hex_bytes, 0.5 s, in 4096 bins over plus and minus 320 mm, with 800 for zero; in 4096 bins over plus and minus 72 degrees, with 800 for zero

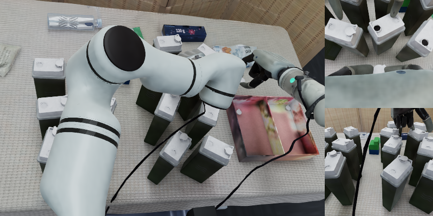R 386 630 505, -54 84 -2, -3 0 100, 17, tips -12 99 115, -29 114 143, -31 81 89, -41 86 70, -56 84 59. L 279 632 482, 69 72 -3, -30 33 89, 93, tips -11 71 140, -1 152 148, 13 80 96, 28 85 79, 41 88 64. Camera 853, 21 83 51, 97 -25 0

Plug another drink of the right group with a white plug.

9997FB8FB8E47FC69EFFF800800800800800800800800800800800800800800800800800800800800800000800800800800800800800800800800800800800800800
